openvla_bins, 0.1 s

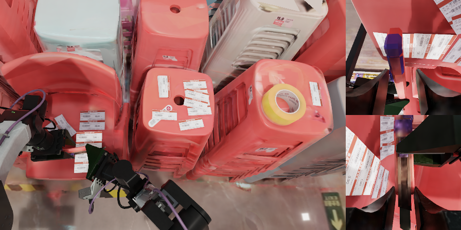R -275 117 862, -90 -34 27, -10 -44 -89, 29. L -343 120 865, 9 44 89, -6 -89 45, 42. Camera 975, 17 -36 -92

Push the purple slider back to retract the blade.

128 128 128 128 128 128 0 134 127 127 128 128 128 124
